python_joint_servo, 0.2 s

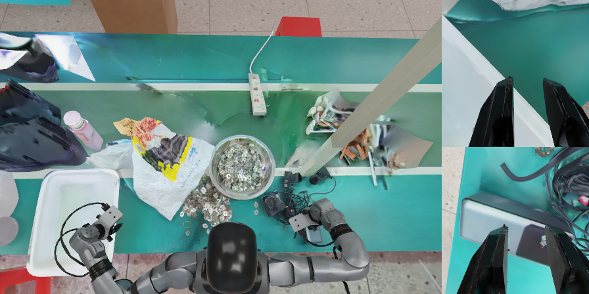R joints -24 -99 45 -14 2 -9 62, 161 -289 85, -13 0 -99, 91 40 -12, 30. L joints 42 66 56 8 -14 10 -78, 129 399 126, 40 -23 -89, -64 -76 -9, 25. Camera 26 46 1149, 37 0 -93, 4 -100 2
right.servo_j([-0.427, -1.733, 0.777, -0.240, 0.042, -0.166, 1.089])
right.gripper.move(0.030)
left.servo_j([0.727, 1.149, 0.978, 0.133, -0.247, 0.175, -1.367])
left.gripper.move(0.025)

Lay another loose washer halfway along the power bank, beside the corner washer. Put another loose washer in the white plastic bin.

right.servo_j([-0.380, -1.780, 0.805, -0.502, -0.097, -0.079, 1.034])
left.servo_j([0.686, 1.101, 0.783, -0.035, -0.298, -0.001, -1.366])
